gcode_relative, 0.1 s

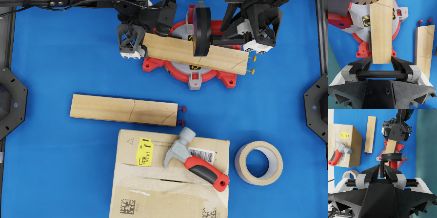R 113 -122 239, -4 45 -89, 100 5 -2, 13. L 171 51 58, -7 -34 -94, -98 19 0, 60. Camera -178 7 784, 23 0 -97, 2 -100 1

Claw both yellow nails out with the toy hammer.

T1 G91 G1 X-12.9 Y0.7 Z0.5 A-0.4 B-0.2 C-1.8 S12.3
T2 G91 G1 X0.0 Y0.0 Z0.0 A0.0 B0.0 C0.0 S45.0
